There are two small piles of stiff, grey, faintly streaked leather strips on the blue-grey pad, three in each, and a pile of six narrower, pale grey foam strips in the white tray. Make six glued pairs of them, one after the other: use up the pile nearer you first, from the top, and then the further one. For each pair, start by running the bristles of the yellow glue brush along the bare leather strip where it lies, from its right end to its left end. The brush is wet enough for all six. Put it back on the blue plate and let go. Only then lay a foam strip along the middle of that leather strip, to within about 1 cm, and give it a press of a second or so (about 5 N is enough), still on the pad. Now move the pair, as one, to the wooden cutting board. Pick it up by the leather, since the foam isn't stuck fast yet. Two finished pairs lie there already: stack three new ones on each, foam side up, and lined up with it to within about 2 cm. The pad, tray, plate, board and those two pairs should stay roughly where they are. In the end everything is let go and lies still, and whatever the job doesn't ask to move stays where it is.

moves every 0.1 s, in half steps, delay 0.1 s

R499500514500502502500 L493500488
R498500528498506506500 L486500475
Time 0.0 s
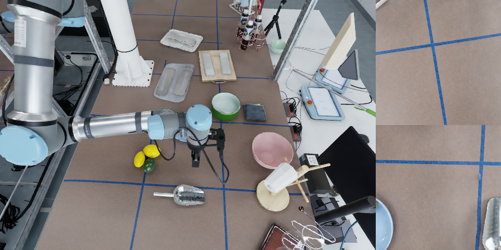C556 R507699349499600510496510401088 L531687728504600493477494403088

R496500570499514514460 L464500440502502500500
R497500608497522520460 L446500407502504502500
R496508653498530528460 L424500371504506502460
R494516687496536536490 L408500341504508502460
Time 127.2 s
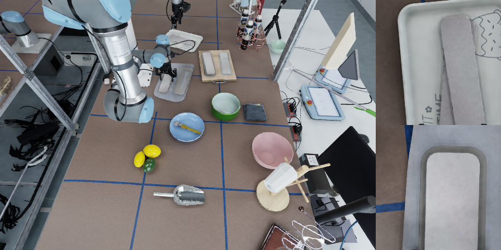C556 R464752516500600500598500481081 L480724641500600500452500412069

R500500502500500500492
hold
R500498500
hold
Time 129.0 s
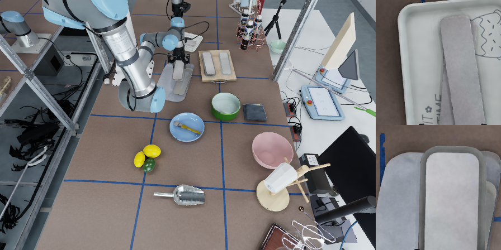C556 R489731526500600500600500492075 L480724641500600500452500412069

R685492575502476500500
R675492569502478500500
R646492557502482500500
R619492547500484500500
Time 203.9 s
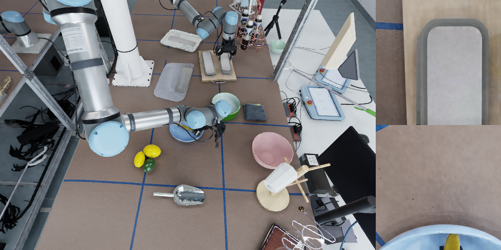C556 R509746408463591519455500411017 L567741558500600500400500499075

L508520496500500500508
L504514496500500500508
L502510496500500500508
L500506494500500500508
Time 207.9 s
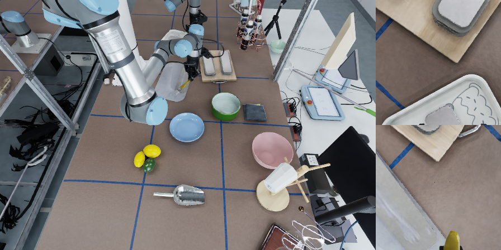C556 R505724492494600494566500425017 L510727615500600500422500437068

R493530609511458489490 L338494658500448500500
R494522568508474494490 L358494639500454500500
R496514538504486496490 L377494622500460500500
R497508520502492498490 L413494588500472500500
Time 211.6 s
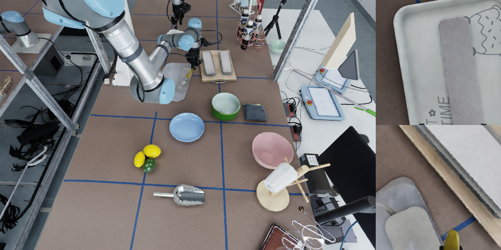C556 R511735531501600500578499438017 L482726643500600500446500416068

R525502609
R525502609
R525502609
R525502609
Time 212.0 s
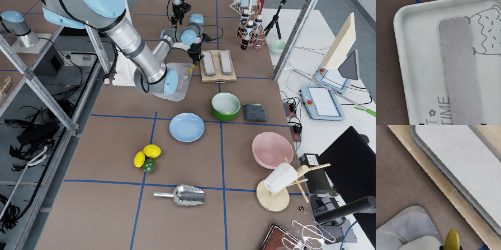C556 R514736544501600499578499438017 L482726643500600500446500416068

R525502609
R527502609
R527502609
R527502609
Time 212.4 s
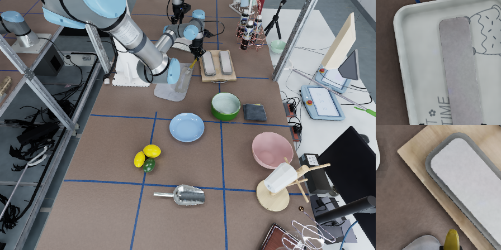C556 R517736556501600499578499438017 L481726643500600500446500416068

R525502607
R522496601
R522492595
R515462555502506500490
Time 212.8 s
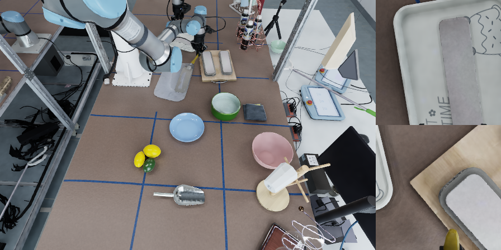C556 R520737569501600499578499438017 L481726643500600500446500416068

R509436517502510500490
R501426454500520500490
R500422402500528502490
R496444346494538504490
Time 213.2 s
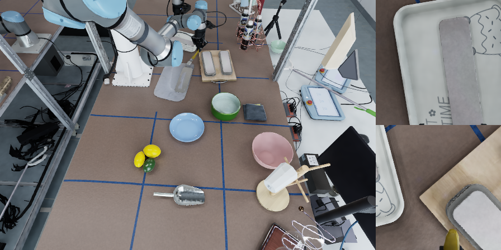C556 R521729572500600500575500434017 L481726643500600500446500416068

R490464310493546508490
R487480288487550515490
R484488277483552521490
R484494271482554527490
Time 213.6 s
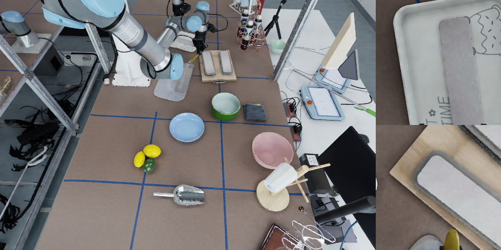C556 R520726553497600497564500423017 L481726643500600500446500416068

R483496269480554531490
R483496269482554533490
R481496269482554535490
R481496269486554531490 L500500498
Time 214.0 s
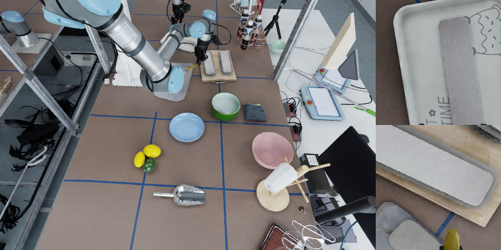C556 R518725526483598492546500411017 L481726643500600500446500416068

R481496269490556527490 L502500498
R483496269493556518490 L509512483500494500500
R484496271497556512490 L516524471500490500500
R484496271499554508490 L527552452500482500500
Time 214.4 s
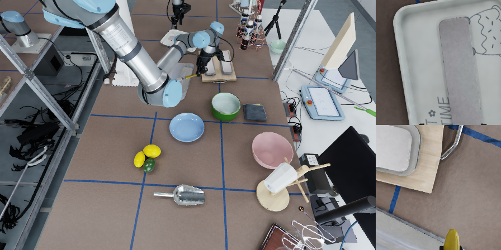C556 R516725498470595492525500403017 L482726642500600500446500416068

R484496271500554504490 L536576436500478500500
R484496271500554502490 L536600434500478500500
R484496271500554500490 L534614438500478500500
R484496273500554500490 L525606452500484500500
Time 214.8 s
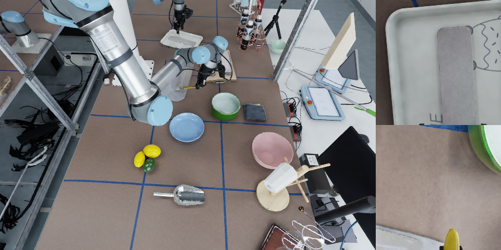C556 R514725471467594499502500400017 L485734636500600500453500412068

R484496273500554500490 L518594467500490500500
R484496273500554500490 L511570479500494500500
R484496273500554500490 L505548488
R482500281500554500490 L502532494
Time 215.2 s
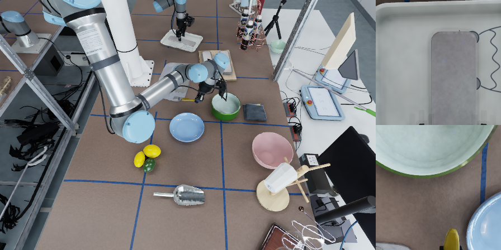C556 R512725444468594506480500402017 L488746631500600500458500409068

R483504289500552500490 L502522496
R485528321500544500490 L500514498
R489552350500536500490 L500512498
R491568394500526500490 L500508498
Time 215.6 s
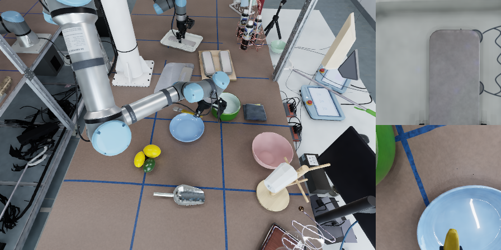C556 R510726420470594513461500408017 L488749631500600500459500409068

R494578430500516500490 L500504498
R495562458500510500490
R497546476
R495530488
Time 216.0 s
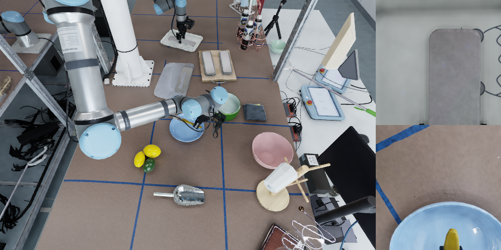C556 R510735409471594515453500412017 L488750631500600500459500409068

R498516494
R498508496
R498504498
R498502498
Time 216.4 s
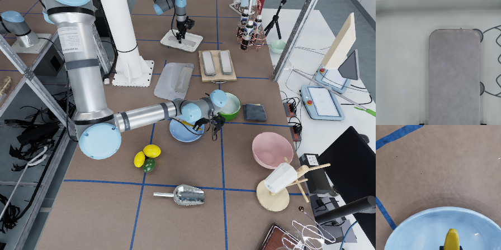C556 R510737409471594516452500412017 L488750631500600500459500409068

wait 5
R498508498
R500514498498500498490
R500528500
R500538500
R500542500
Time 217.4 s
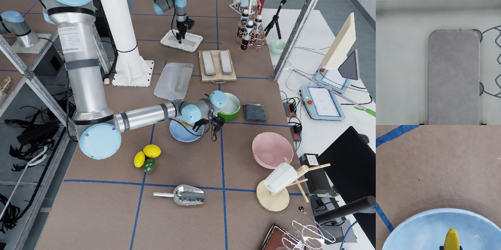C556 R509739408471595515452500412017 L488750631500600500459500409068

R502540500
R502532502
R502526504
R502518504502500500523 L500500500500500500486
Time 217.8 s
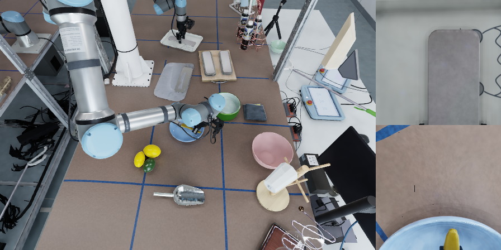C556 R509744408472595515452499412017 L488750631500600500459500409068

R502514504502500500523 L500500500500500500486
R502508504502500500523 L500500500500500500486
R502504504500500500523
R502502504500500500512
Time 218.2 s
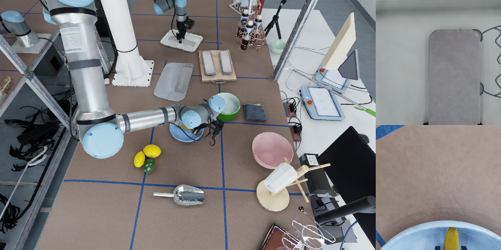C556 R509745408472595515452500412034 L488750631500600500459500409058

R502500504
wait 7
R500490498 L500486500
R500480498 L500470500
R496452502502498502500 L500436500
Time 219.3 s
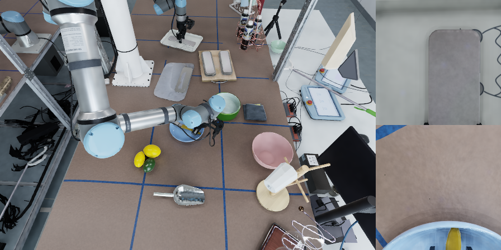C556 R509745409471595515452499412040 L488749631500600500459500409057

R492428504504500506500 L502404500
R481404509507500514500 L505400478500508500500
R471390514511500519500 L507406457500516500500
R475390512509500517500 L512432411500534500500
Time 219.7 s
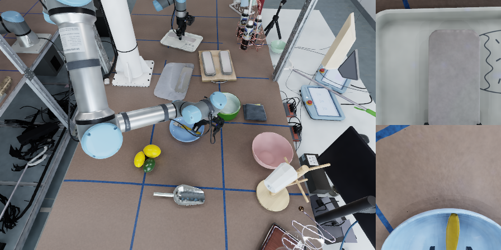C556 R508737410468593516452499412040 L488739630500600500457500410057

R481396509509500511500 L516456371500548500500
R490420507506500508500 L521474330500564500500
R496442504 L524486302500574500500
R498464500 L525492284500580500500
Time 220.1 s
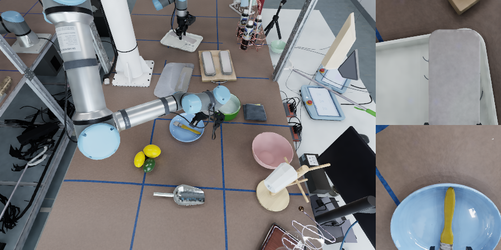C556 R506726411463591519452499412040 L490734617500600500442500418057

R500480500 L526496276500584500500
R500488500 L526496272500586500500
R502492500 L526496270500588500500
R502494500 L526496268500588500500
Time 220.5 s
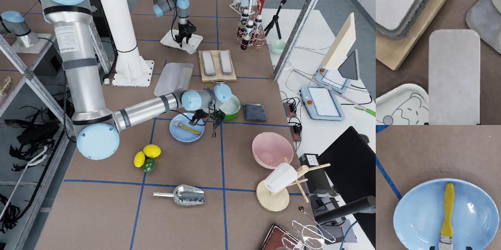C556 R505724411462591520452500412040 L493734590500600500418500442057

R502496500 L526496268500588500500
L525498266500588500500
L525500266500588500500
L524512272500584500500
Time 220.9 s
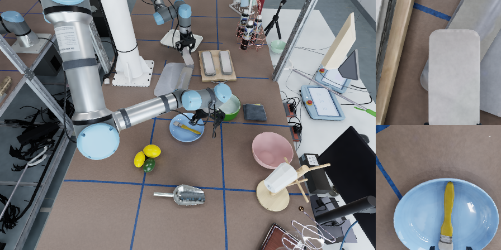C556 R505723411462591520452500412040 L497734563500600500403500476057

L524524280500582500500
L520538312500570500500
L516546343500560500500
L511540389500542500500
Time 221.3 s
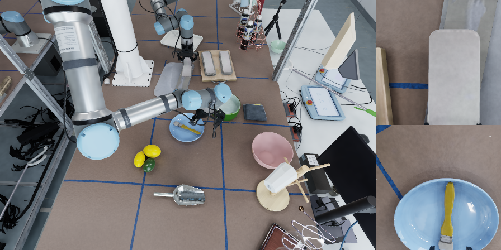C556 R505723411463591520452500412040 L500737537500600500400500509057

L507530427500526500500
L503518458498514500500
L501510478498508500500
L499504488
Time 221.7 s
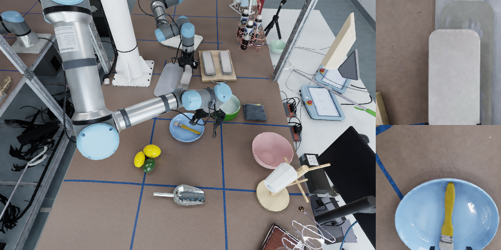C556 R506723411463591520452500412040 L501741527500600500403500522057

L500502494
L500500496
L500500496
L500498496
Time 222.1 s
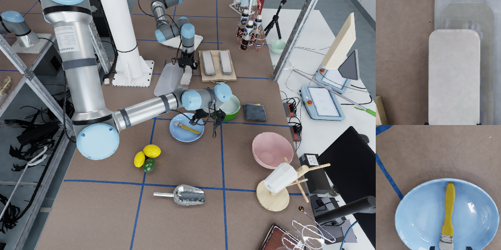C556 R506723411463591520452500412040 L501742526500600500403500524057

L500498496
L500498496
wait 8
L494504494
L487506489
L470516474
L457526461
L455532459
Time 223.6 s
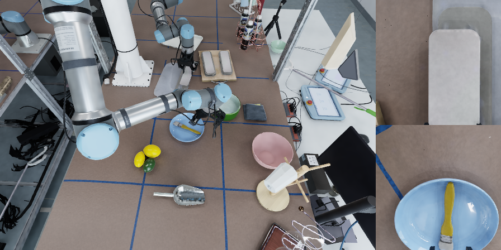C556 R505723411463591520452500412040 L499742524500600499403500524057

L457534461
L468530472
L479526481
L489520489
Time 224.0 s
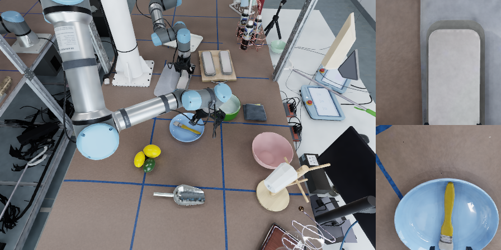C556 R505723411463591520452500412040 L494746520500600499403500524057

L494518494
L498512498500498500512
L498510498500498500512
L500506500500500500512
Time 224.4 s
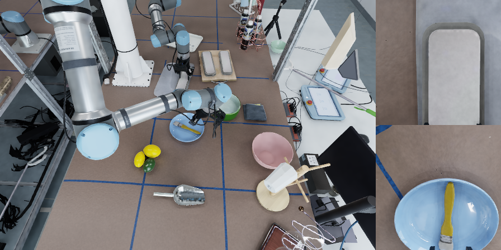C556 R505723411463591520452500412040 L494748519500600499403500524057

L500504500500500500512
hold
hold
hold
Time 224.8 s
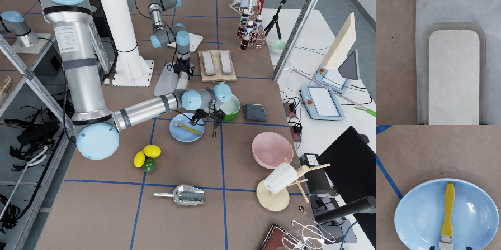C556 R505723411463591520452500412040 L494749519500600499403500524069

L498496500
L498492500
L498488500
L498484500
L500488502502500500462
L500490502502500500462
L500494502500500500462
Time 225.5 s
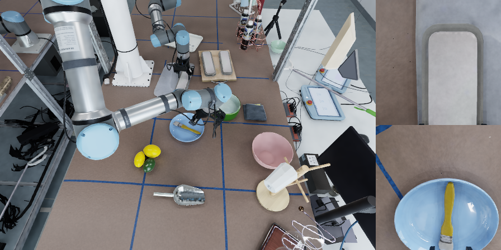C556 R505723411463591520452500412040 L493747519500600500403500524069

L502494500
L502498500500500500473
L502500502500500500487
L502504502
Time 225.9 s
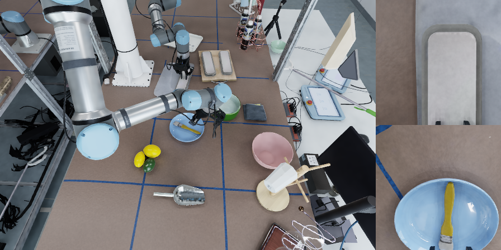C556 R505723411463591520452500412040 L493747519500600500403500524030

L502508502
L502510502
L502510502
L502506502
L502504502
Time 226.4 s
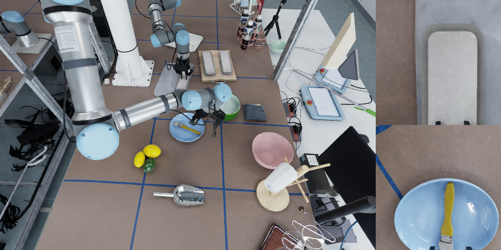C556 R505723411463591520452500412040 L493747519500600500403500524030

L500504502
L500504502
L500504502
L500504502
L500504504
L500504504
L500504504
L500502504
L500504504
L500504504
L500504504
L500504504
L500504504
L500502504
L500502504
L500502504
L500500504
L500498504
L500496504500500500540
L500494504500500500540
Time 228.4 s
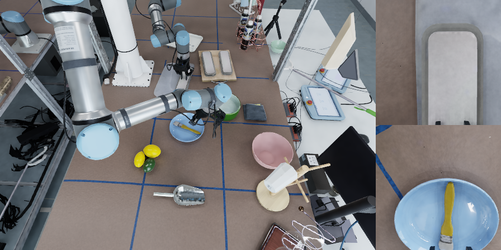C556 R505723411463591520452500412040 L493748519500600499403500524030

L500494504500500500540
L500496504502500500540
L502502504502500500540
L502506504502500500526
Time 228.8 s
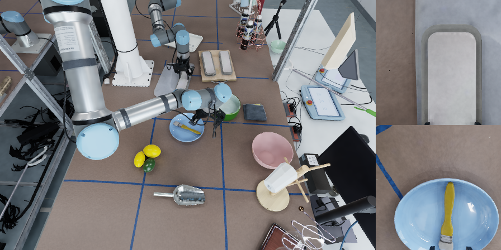C556 R505723411463591520452500412040 L493747519500600499403500524062

L502514502500500500512
L502520502500500500511
L502520500
L500522500
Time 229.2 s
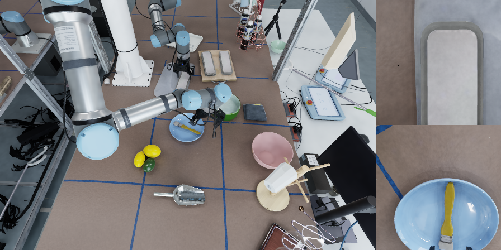C556 R505723411463591520452500412040 L494748519500600500403500524081

L500518502
L498514502
L500510502
L500506502
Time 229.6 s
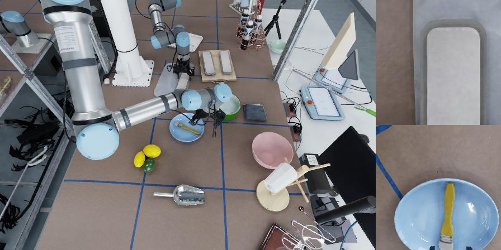C556 R505723411463591520452500412040 L494750519500600500403500524081

L500506502
L500504502
L500504502
hold
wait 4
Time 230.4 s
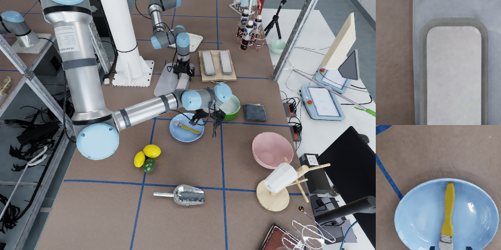C556 R505723411463591520452500412040 L494751519500600500403500524081

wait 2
L498500500500500500492
L498500500500500500492
L500500500500500500492
hold
L500498500
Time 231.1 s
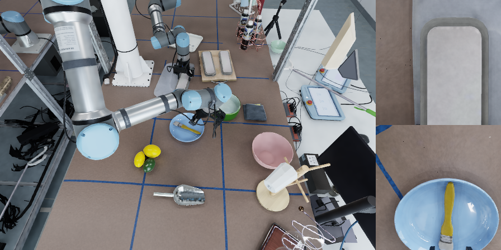C556 R505723411463591520452500412040 L494751519500600499403500524076

L500494502
L500494500
L500494500
L500496500
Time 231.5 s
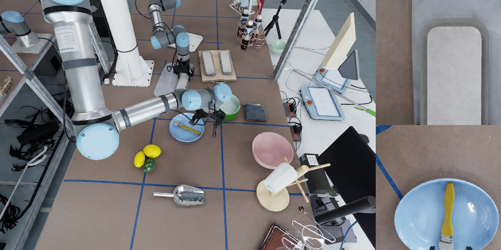C556 R505723411463591520452500412040 L493751519500600500403500524075

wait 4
L502488500
L502478500
L502448500
L504422502
